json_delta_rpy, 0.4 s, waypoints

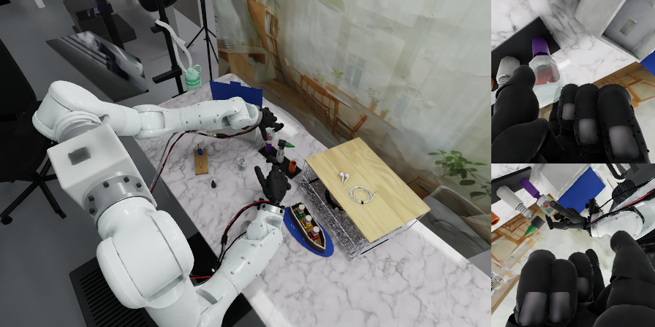R 429 -30 217, 0 98 22, -98 4 -17, 29, tips 0 -123 193, 17 -152 190, 11 -119 114, 15 -111 103, 21 -115 96. L 610 141 117, 1 -9 -100, 99 17 -1, 40, tips -35 128 204, -27 172 203, -11 118 119, -7 114 105, 2 117 92. Camera 42 -428 964, 37 47 -80, 79 -61 0

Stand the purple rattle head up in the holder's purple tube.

{"right": {"position": {"x": 0.0, "y": 0.1, "z": -0.2}, "rotation": {"roll": -0.1, "pitch": -0.1, "yaw": 0.0}, "grip": 0.35, "thumb": {"thumb_x": 0.2, "thumb_y": 0.0, "thumb_z": 0.0}, "index": {"index_x": 0.1, "index_y": 0.3, "index_z": -0.3}, "ring": {"ring_x": -0.2, "ring_y": -0.1, "ring_z": -0.2}, "little": {"little_x": -0.1, "little_y": 0.0, "little_z": -0.1}}, "left": {"position": {"x": 0.4, "y": -0.5, "z": -7.7}, "rotation": {"roll": 0.0, "pitch": 0.0, "yaw": 0.1}, "grip": 0.00, "thumb": {"thumb_x": -0.6, "thumb_y": 0.4, "thumb_z": -0.1}, "index": {"index_x": -0.2, "index_y": 0.4, "index_z": 0.1}, "little": {"little_x": -0.1, "little_y": 0.1, "little_z": -0.1}}}
